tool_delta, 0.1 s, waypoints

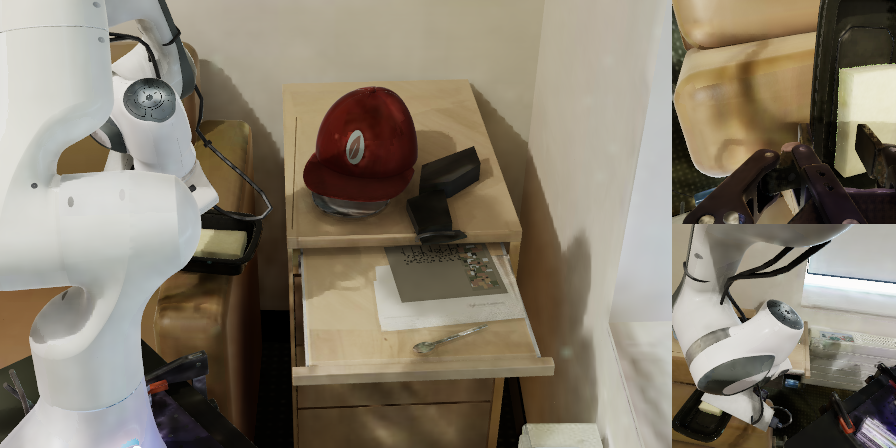R -239 960 1379, 2 93 36, 13 -36 92, 37. Camera 994, 0 56 83, 100 0 0

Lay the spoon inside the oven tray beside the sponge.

R502492479501501500501
